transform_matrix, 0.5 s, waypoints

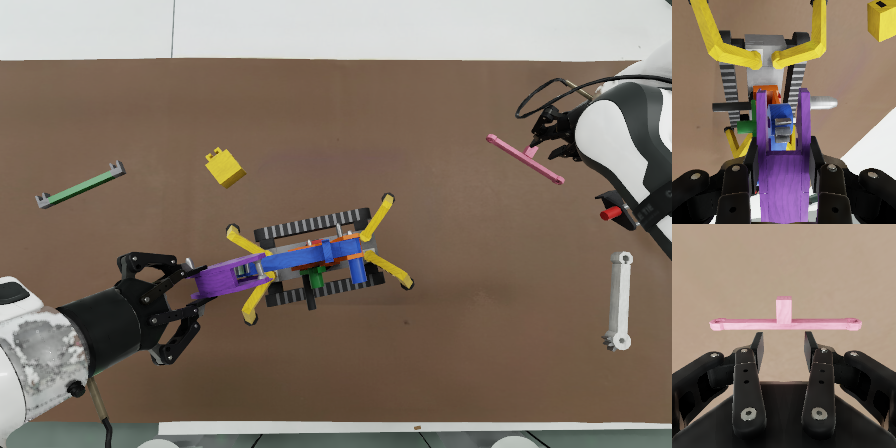R 693 -426 78, -2 6 -100, -57 -82 -4, 42. L 435 182 270, 29 -44 -85, 94 29 18, 38. Camera 462 0 748, 11 0 -99, 0 -100 0
right matrix: 0.821 -0.570 -0.016 0.693 -0.569 -0.821 0.055 -0.426 -0.045 -0.036 -0.998 0.078; gripper: 0.042
left matrix: -0.171 0.940 0.295 0.435 0.850 0.292 -0.439 0.182 -0.499 0.175 -0.849 0.270; gripper: 0.038

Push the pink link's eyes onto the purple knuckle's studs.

right matrix: 0.832 -0.554 -0.001 0.706 -0.554 -0.832 -0.003 -0.435 0.001 0.003 -1.000 0.066
left matrix: -0.169 0.941 0.294 0.435 0.850 0.290 -0.440 0.182 -0.500 0.175 -0.848 0.270; gripper: 0.000
